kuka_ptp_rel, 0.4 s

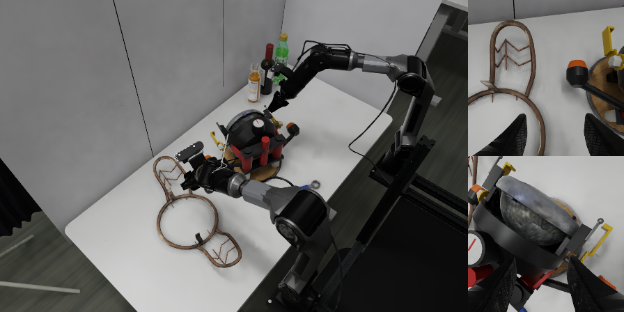R joints 24 100 -90 10 56 9, 393 -88 237, 38 36 -85, 25 -93 -28, 46. L joints 1 88 -62 -35 36 39, 400 248 196, 53 -32 -79, -28 -94 19, 51. Camera -79 637 1054, 41 -46 -79, -74 -67 0

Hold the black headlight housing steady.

R: PTP_REL {A1 -1.64, A2 0.39, A3 0.01, A4 2.32, A5 0.96, A6 -2.83}
R: GRIP(45.7)
L: PTP_REL {A1 -9.28, A2 -3.32, A3 0.31, A4 10.43, A5 -3.17, A6 -13.49}
L: GRIP(52.1)
